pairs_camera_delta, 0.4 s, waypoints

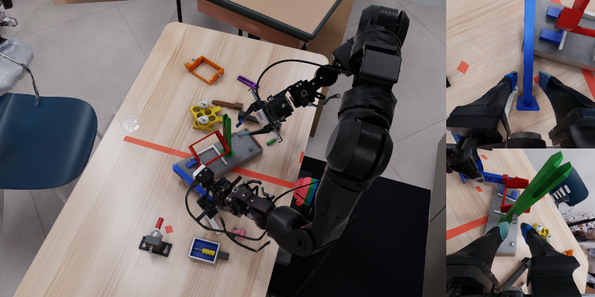R 53 -55 1262, -83 48 28, -51 -86 -3, 23. L -44 131 1242, -44 4 90, 68 -64 37, 35. Camera 1151, 0 -54 -84

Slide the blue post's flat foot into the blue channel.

R: position x=+0 y=+0 z=+0 grip=+1 | L: position x=-2 y=+0 z=+2 rotation rx=+0.0 ry=-0.1 rz=+0.4 grip=-35
